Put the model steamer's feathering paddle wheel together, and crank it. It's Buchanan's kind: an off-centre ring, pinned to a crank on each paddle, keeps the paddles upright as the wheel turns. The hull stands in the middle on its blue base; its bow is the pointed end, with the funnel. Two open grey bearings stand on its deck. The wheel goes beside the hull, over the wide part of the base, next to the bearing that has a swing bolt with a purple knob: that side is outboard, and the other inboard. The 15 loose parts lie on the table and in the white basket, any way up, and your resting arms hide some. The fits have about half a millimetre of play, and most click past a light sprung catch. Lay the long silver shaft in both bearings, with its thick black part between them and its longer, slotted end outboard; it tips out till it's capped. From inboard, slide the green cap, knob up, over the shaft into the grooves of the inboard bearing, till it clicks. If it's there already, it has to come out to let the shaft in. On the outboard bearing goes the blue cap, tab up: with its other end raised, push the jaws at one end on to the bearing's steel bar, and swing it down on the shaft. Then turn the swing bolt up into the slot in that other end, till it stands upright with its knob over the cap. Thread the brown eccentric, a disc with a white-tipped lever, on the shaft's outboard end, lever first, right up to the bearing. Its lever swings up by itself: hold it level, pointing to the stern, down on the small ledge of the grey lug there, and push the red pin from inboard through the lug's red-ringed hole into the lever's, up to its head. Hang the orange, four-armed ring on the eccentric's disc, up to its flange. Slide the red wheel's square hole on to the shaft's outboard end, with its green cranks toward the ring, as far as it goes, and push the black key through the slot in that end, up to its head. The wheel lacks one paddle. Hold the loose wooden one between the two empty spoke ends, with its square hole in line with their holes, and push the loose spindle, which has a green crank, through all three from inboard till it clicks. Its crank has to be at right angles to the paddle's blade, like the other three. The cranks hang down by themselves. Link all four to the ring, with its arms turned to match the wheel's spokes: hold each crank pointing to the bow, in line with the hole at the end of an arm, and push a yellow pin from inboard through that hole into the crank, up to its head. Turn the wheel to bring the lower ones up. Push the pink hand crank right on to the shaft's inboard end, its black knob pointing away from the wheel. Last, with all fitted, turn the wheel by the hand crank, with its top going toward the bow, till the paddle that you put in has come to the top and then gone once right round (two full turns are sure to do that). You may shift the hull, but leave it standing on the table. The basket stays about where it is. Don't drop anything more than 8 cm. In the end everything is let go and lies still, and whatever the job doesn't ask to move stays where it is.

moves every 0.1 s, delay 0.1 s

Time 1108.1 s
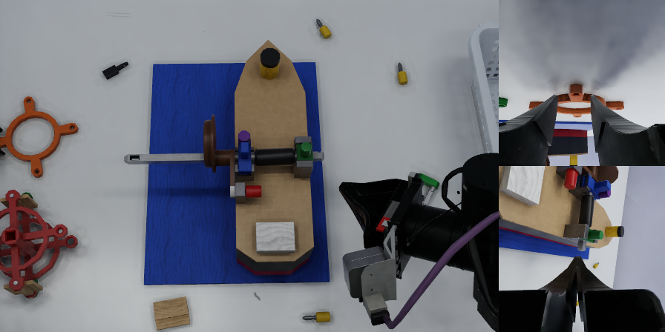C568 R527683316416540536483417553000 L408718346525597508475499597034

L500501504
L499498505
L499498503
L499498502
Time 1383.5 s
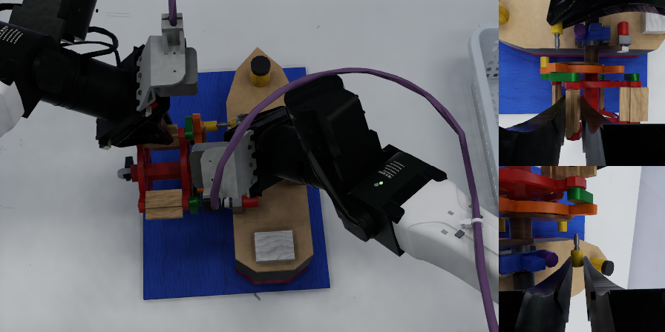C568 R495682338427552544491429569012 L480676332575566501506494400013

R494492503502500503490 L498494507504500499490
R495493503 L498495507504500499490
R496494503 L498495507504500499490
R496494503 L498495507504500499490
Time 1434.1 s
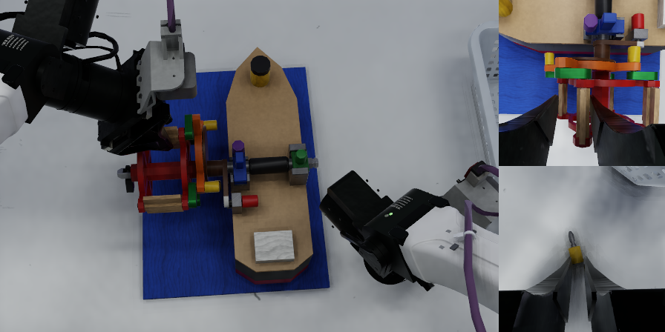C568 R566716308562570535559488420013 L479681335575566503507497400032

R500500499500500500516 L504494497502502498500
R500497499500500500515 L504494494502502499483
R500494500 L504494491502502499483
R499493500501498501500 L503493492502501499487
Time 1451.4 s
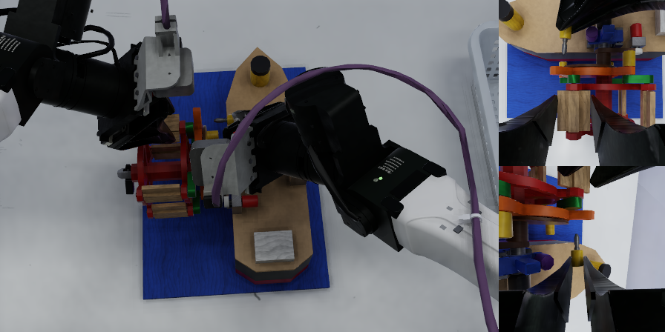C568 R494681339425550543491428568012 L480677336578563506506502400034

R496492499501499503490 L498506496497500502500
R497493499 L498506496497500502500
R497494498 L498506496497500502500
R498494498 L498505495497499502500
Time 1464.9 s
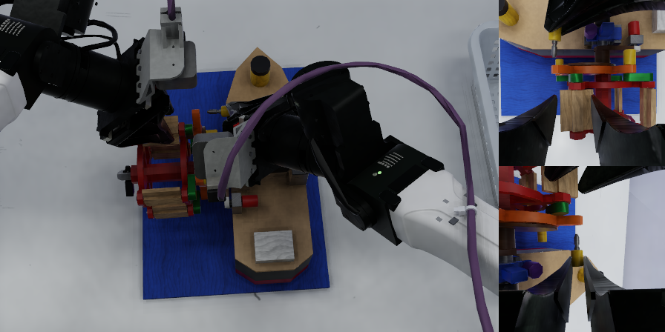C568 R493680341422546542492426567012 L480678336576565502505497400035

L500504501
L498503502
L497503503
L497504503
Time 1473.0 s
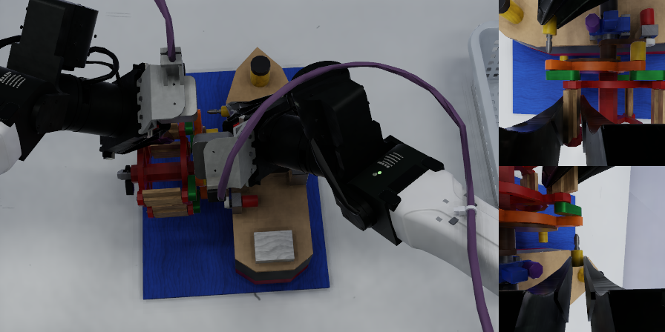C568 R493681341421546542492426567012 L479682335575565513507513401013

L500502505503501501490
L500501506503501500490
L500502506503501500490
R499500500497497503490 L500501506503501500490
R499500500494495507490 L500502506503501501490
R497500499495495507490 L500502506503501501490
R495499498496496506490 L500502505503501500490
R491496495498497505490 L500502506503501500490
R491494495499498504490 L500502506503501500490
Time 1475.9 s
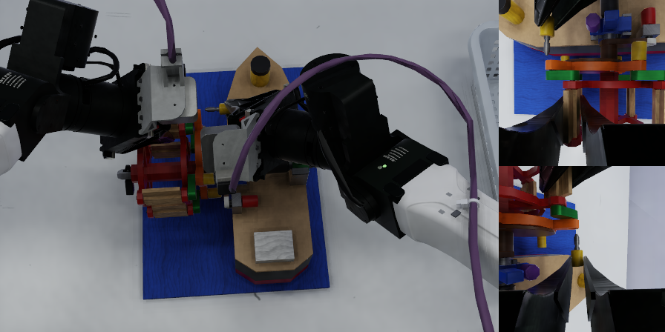C568 R492680341417542537494428569012 L479682335575565514506514401013

R499502498 L500501504
R499502498 L500501503
R499502498 L500501503
R499502498 L500501503
R499502498 L500501503
R499502498 L500501503
R500502499 L500501503
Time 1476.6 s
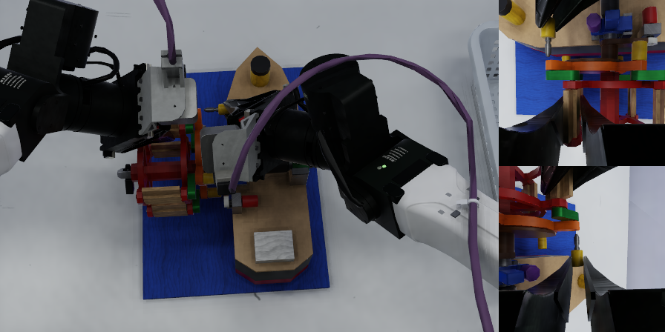C568 R492680341417542537494428569012 L479682335575564514505515401013

R501502499 L500501503
R501502499 L500501503
R501502499 L500501503
R501502500 L500501502
R501502500
R501502500
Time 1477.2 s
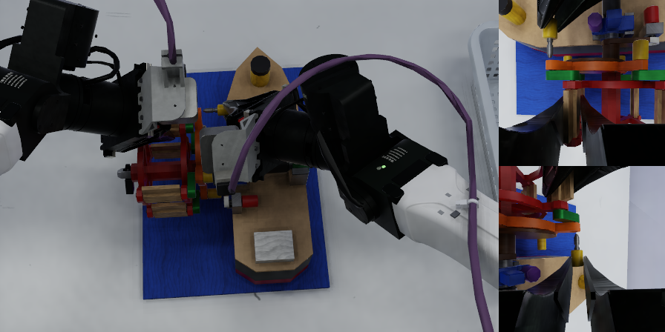C568 R492679341417542537494428569012 L479682336575564514505516401013

R501502500
R502503500499500500490
R502504501498499500490
R501505499
R500505498497499500490
R501503498
R502502500
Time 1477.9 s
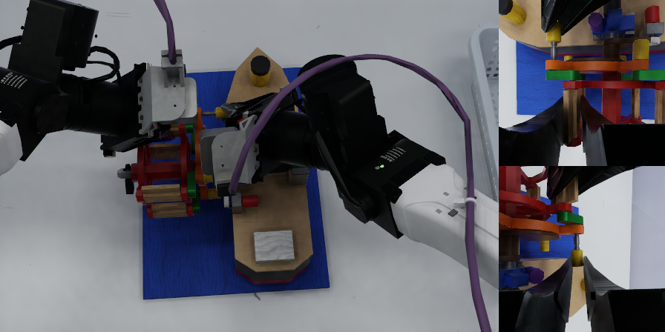C568 R491680340416542535494429570012 L479682336575564514505516401013

R502502500
R503502501
R503502501
R503502501
R503502501
R503502501
R503502501
R503502501
R502502500
R501502500
R501502500
R501502500
R501502500
R501502500
R501502500
R501502500
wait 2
R501500502500500500490
R501499504501500501490
R500498503
R497498503503500501490
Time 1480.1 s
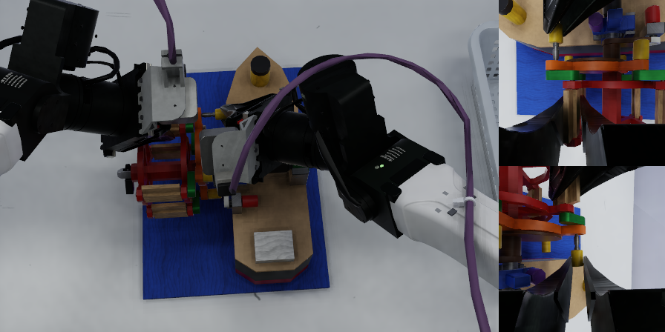C568 R491681340416542534493430571012 L479682336575564514505516401013

R496496502503500501490
R495495502504500501490
R495494503505500501490
R494494504505501501490
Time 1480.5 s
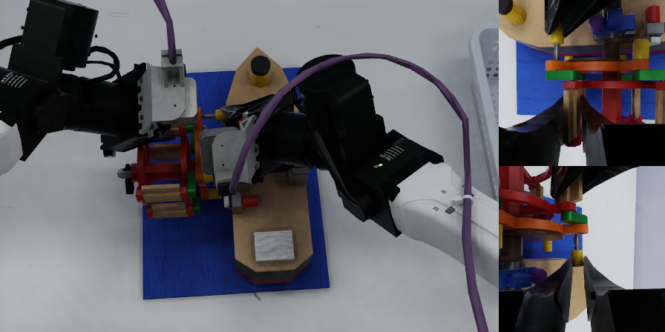C568 R491682340416543534493430571012 L479682336575564514505516401013

R493494503505501501490
R492493503506501501490
R491492503506500502490
R490491502506500502490
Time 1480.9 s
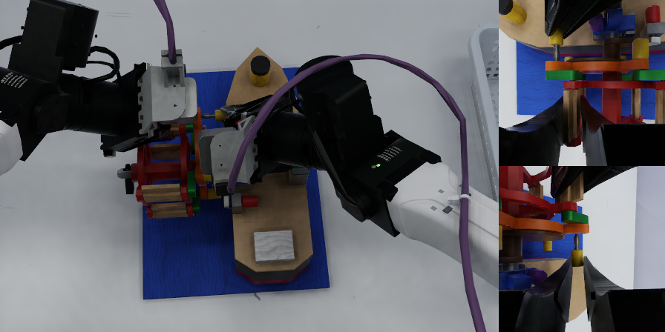C568 R491682341417543535493430571012 L479682336575564514505516401013

R490491502506500502490
R489490501506499502490
R489490501506499503490
R489490500506499503490
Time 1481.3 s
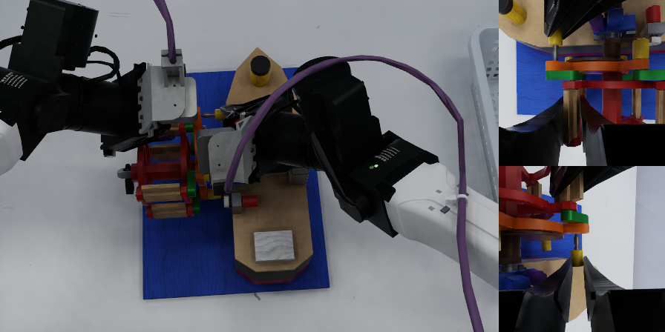C568 R491683341417544536494430571012 L479683336575564514506516401013

R490489500506499503490
R491488500506499503490
R492488500506499503490
R492488500506499503490
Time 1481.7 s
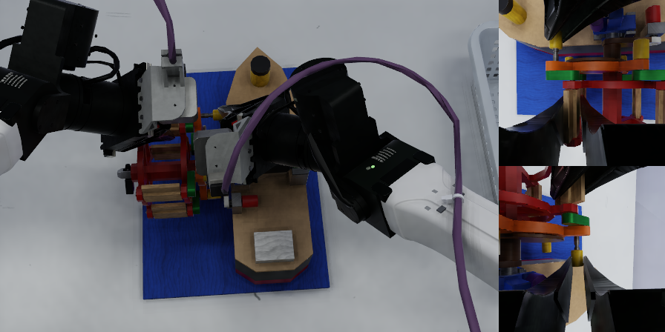C568 R490683341417543536494429571012 L479683336575564514506516401013

R492488500505499503490
R492488500505499503490
R492488500505499503490
R492488500506499503490
R492488500506499503490
R492488500505499503490
R493489500505498503490
R493489500505498503490
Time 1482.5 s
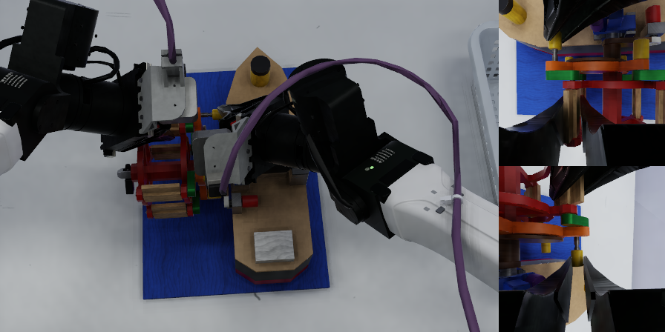C568 R490683341418543537494429570012 L479683336575564514506516401013

R499494501500497503490
R505499502497496504490
R505499502496496504490
R506498501496496504490
R507498501497498502490
R507496501
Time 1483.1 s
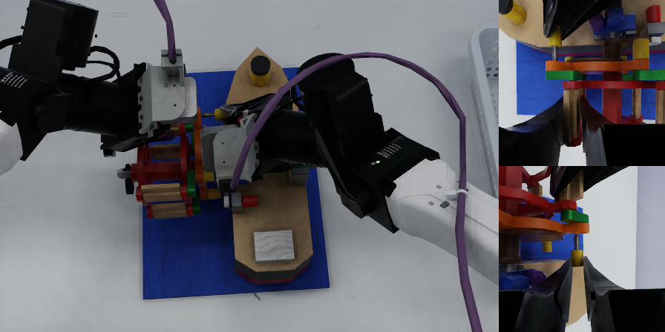C568 R491683341415542533493431572012 L479683336575564514506516401013

R509494501
R509491500500500500490
R510488499
R508486499
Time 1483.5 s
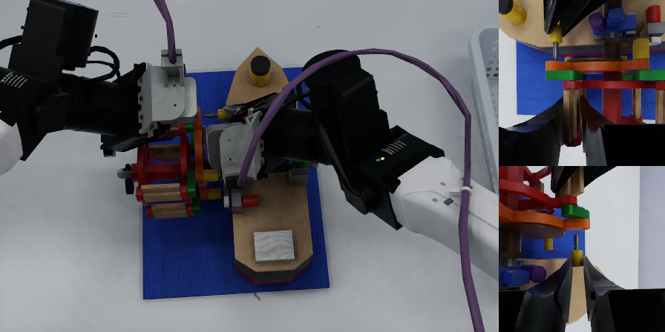C568 R492684341415542531493432573012 L479683336575564514506516401013

R507485499
R506483499503500501490
R506482500504500502490
R504482499504500502490
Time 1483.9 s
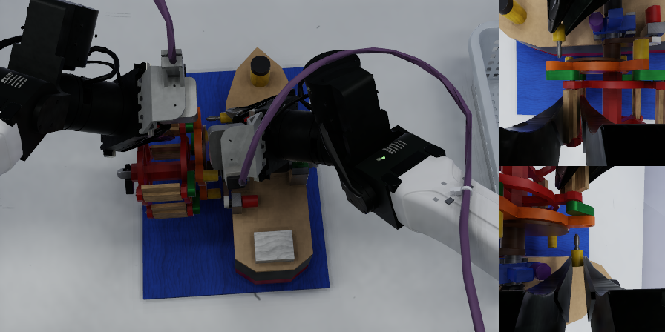C568 R492684341415544530493434574012 L479683336575564514506516401013

R502483499504500502490
R501483499504500501490
R500483499504500502490
R500483499505500502490
R500483500505501502490
R499483500505501502490
R498483500505501502490
R498483500505501502490
R499483501505501502490
R500483502505501502490
R501483503505502502490
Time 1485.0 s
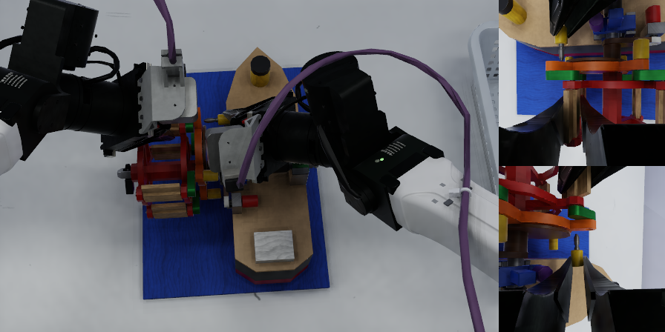C568 R492684340415544530492434574012 L479683336575564514506516401013

R501483503505502502490
R501483503505502502490
R501483503505502502490
R501483503505501502490
R501484502505501502490
R500485501504501502490
R500489501504501501490
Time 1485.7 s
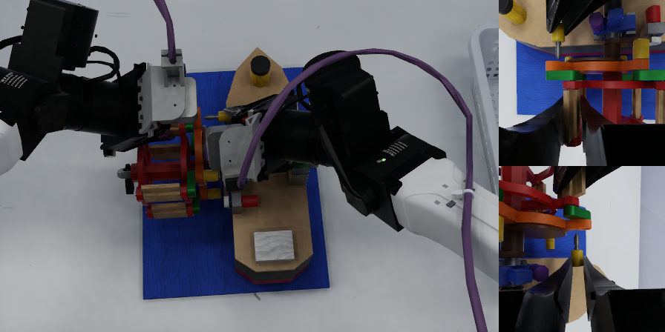C568 R492683341415542531493432573012 L479683336575564514506516401013

R500491501503500501490
R500492500
R500492500
R500492500
R501492500
R501492500
R500493500
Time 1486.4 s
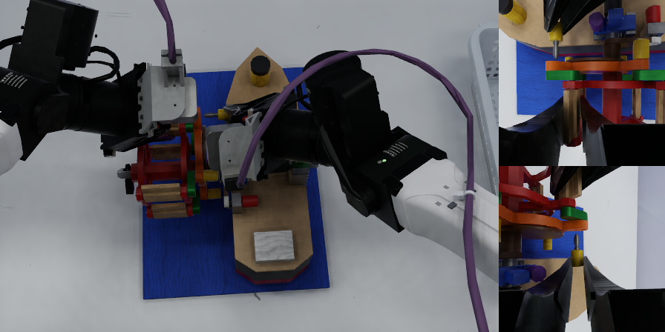C568 R492682341415542532494431572012 L479683336575564514506516401013

R500494500
R500495500
R500495500
R501495500
R501495500
R501495500
R501495500
R501495500
R500496500
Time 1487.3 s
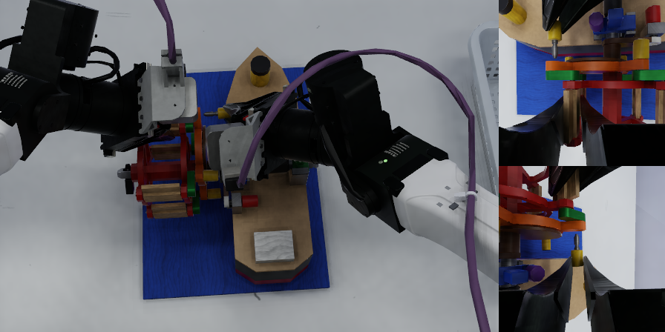C568 R492681341415541532494431572012 L479683336575564514506516401013

R500497500
hold
hold
hold
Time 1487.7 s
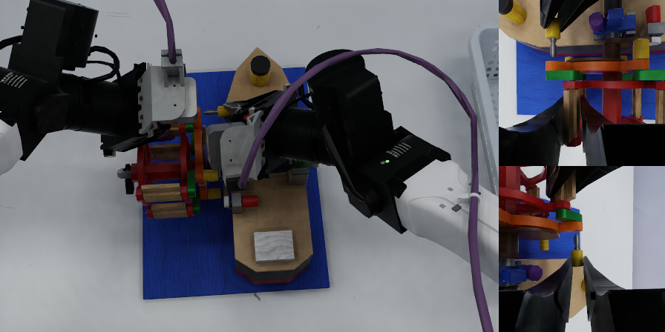C568 R492680341415541533494430572012 L479683336575564514506516401013

R500501501
R499501501502501499490
R498501502
R498502502
R497502501
R497502501
R496503501502500499490
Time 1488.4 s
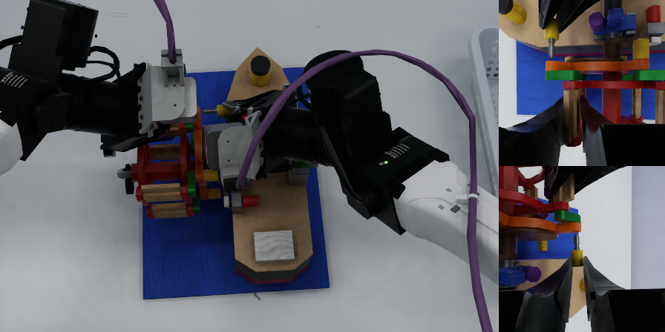C568 R491680341415540534495430571012 L479683336575564514506516401013

R496503501
R496503501
R496504501
R495504501
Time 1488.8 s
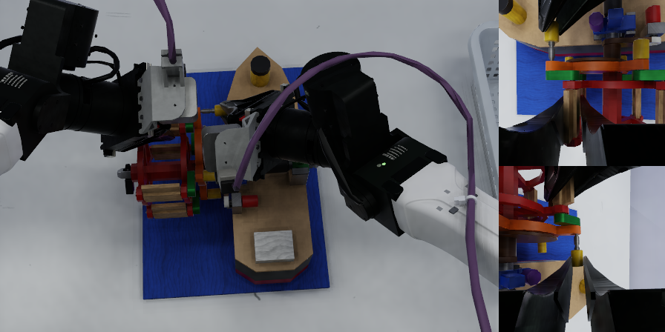C568 R491680341415540534495429570012 L479683336575564514506516401013

R494504501502500499490
R494504501
R495504501
R495503501
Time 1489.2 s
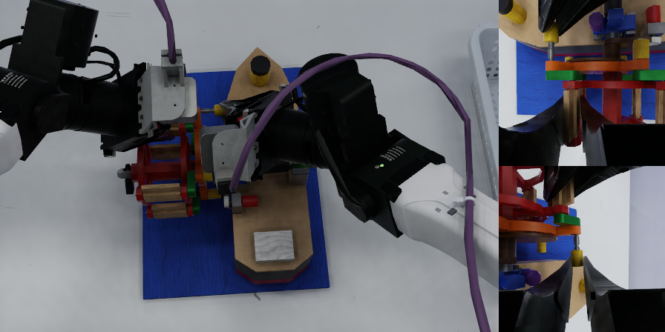C568 R491680341416541535495428570012 L479683336575564514506516401013

R495503501
R495503501
R495503501
R495503501
R495503501
R495503501
R495503501
R496503501
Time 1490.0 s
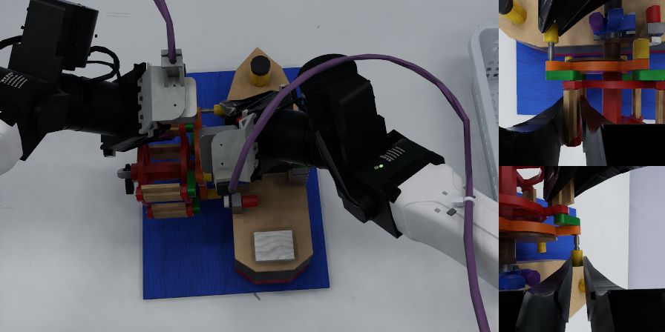C568 R491680341416541536495428569012 L479683336575564514506516401013

R496503501
R496502501
R498501501
hold
